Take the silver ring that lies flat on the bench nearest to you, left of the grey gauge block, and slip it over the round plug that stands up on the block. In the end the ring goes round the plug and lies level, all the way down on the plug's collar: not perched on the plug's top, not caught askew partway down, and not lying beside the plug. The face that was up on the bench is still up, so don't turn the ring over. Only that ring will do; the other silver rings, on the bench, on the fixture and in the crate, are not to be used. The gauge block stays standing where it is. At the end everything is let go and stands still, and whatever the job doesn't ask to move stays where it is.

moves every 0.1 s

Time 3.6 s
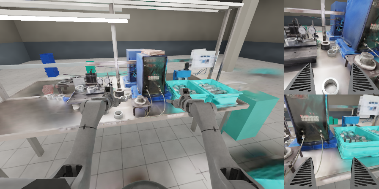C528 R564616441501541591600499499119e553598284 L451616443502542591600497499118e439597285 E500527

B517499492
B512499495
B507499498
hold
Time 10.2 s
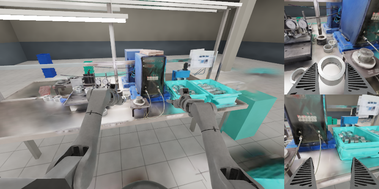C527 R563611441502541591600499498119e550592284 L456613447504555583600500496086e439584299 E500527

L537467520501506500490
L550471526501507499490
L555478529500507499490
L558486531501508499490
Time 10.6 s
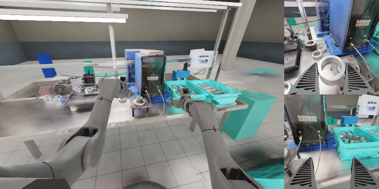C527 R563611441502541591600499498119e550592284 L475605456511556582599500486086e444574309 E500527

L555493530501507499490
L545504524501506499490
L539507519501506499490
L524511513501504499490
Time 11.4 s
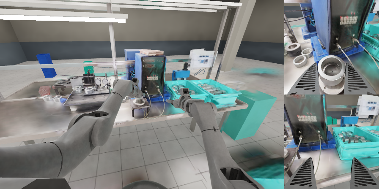C527 R563611441502542591600499498119e550592284 L493612466518556581597501477086e449562318 E500527

L504498501e495499501
L504497501
L498497502
L498497502
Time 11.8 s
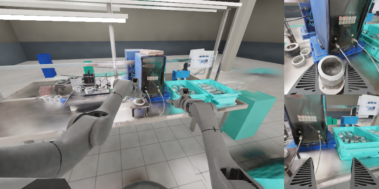C527 R563611441502542591600499498119e550592284 L495612465519556581597500477086e448562318 E500527

L500498501
L500498501
L500498501
L500498501
L500498501
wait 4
L500500501
hold
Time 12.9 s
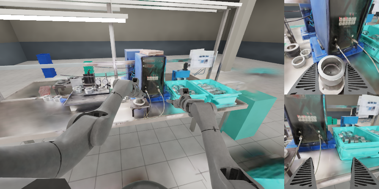C527 R563611441502542591600499498119e550592284 L495612466519555581597500477086e448562318 E500527

L500502501
L500502501
hold
L501501501
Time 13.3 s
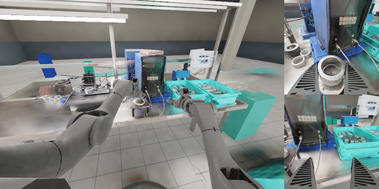C527 R563611441502542591600499498119e550592284 L495612466519555581597500477086e448561318 E500527

L501503501
L500505500
L501507499
L501509499
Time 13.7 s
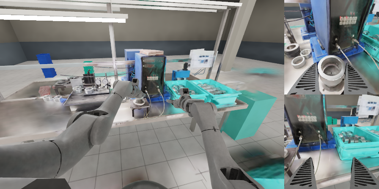C527 R563611441502542591600499498119e550592284 L494613467519555582597500477086e448561318 E500527

L501508498
L501505498
L501503499
L501503499e495500500
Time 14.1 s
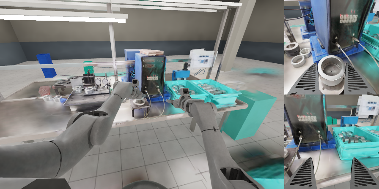C527 R563611441502542591600499498119e550592284 L495615467520555581597500477086e448561318 E500527

L501502499
L497500500
hold
hold
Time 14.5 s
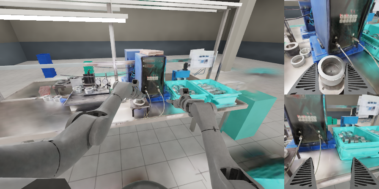C527 R563611441502542591600499498119e550592284 L495615467520555581597500477086e447561319 E500527

hold
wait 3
L500506499
L501510499
L501514500
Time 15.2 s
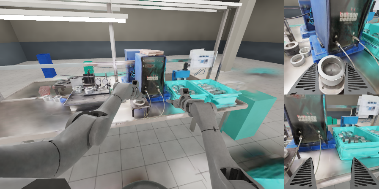C527 R563611441502541591600499498119e550592284 L494617466519555581597500477086e447561319 E500527

L500515500
L501512500
L502508500
L502505500501500500523
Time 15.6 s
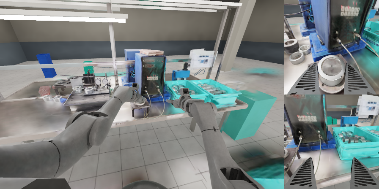C527 R563611441502541591600499498119e550592284 L494621467519555581597500477088e448561318 E500527

L502502500501500500523
L501503499500500500518
L500504498
L500504498
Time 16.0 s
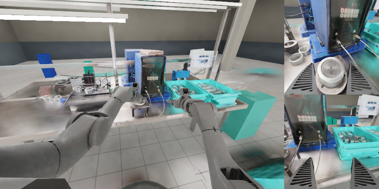C527 R563611441502541591600499498119e550592284 L495621467519554582597500477107e448561318 E500527

L500504498
L500504498
L500504498
L500504498
L500503499
L499502499
hold
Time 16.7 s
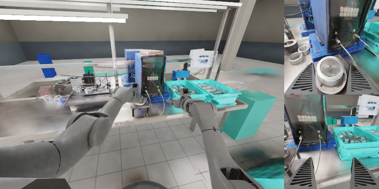C527 R563611441502541591600499498119e550592284 L495621467520554582597499477107e448562318 E500527

hold
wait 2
L499497495500500500513
L498492491500500500513
L494484478500500500508
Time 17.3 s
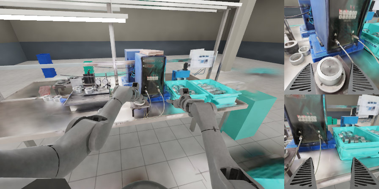C527 R563611441502541591600499498119e550592284 L495618464520554582597500477118e447566316 E500527

L492477468
L491479465
L491481467
L494486476
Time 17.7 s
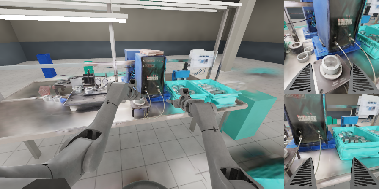C527 R563611441502542591600499498119e550592284 L491608452519554582597500477118e444576308 E500527

L497492485
L499497493
L500500497
hold
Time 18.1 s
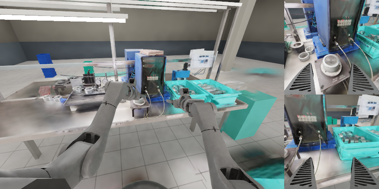C527 R563611441502542591600499498119e550592284 L491607449519554582597500477118e444577306 E500527

hold
hold
hold
hold
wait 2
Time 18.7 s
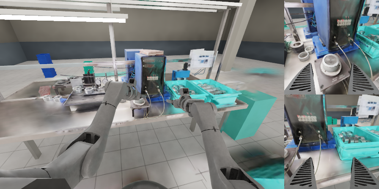C527 R563611441502542591600499498119e550592284 L491607449520554582597500477118e444577306 E500527

hold
hold
hold
hold
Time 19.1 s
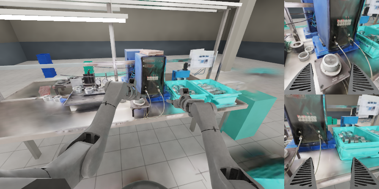C527 R563611441502542591600499498119e550592284 L491607449520554582597500477118e444577306 E500527

hold
hold
hold
hold
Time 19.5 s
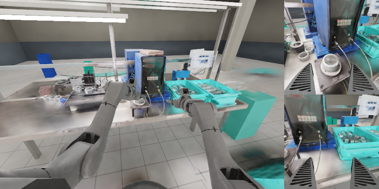C527 R563611441502542591600499498119e550592284 L491607449520554582597500477118e444577306 E500527

done
